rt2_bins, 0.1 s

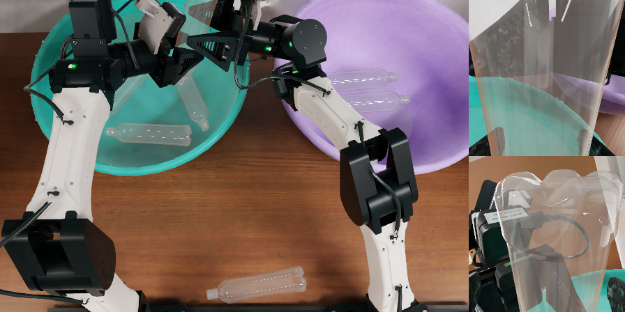R 475 106 363, 4 96 27, 95 5 -32, 91. L 470 122 310, 51 -75 -42, -81 -58 6, 49. Camera 19 34 900, 37 1 -93, -1 -100 -2

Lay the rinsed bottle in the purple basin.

0 128 128 128 128 128 128 6 128 128 128 128 128 128 235
